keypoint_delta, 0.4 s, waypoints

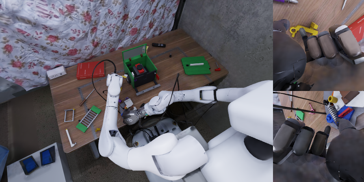R -65 909 336, -35 68 64, 89 2 46, 19, tips -60 -147 230, -60 -175 228, -25 -142 141, -5 -144 132, 11 -151 128. L -154 882 542, -16 94 -30, -51 18 84, 25, tips -70 146 215, -70 183 219, -35 149 126, -22 154 116, -3 163 109. Camera 963, 0 86 51, 100 0 0

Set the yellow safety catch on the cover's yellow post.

R499498502496499500504500504t500499500i500501500l500500500 L488512543461486494478495494t500500500
